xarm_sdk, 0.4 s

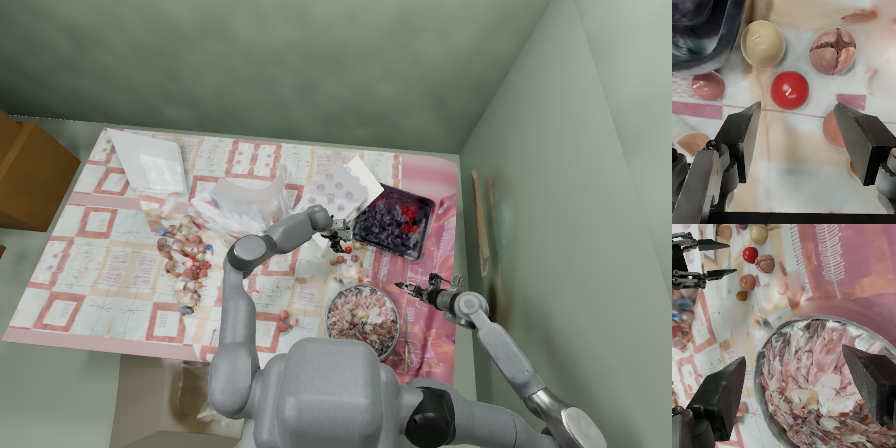R 369 -236 226, 33 54 -77, -17 -77 -61, 68. L 572 -9 56, 0 -40 -92, -100 0 0, 50. Camera 64 6 1435, 41 2 -91, 10 -100 2
right.set_servo_cartesian([369.0, -235.5, 226.1, -141.7, -9.0, -19.8])
right.set_gripper_position(659)
left.set_servo_cartesian([572.0, -8.9, 55.9, 179.9, -23.6, -90.2])
left.set_gripper_position(484)

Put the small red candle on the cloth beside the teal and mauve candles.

right.set_servo_cartesian([369.0, -235.6, 226.1, -141.7, -9.0, -19.8])
right.set_gripper_position(654)
left.set_servo_cartesian([574.3, -11.7, 53.9, 179.9, -23.6, -89.7])
left.set_gripper_position(483)
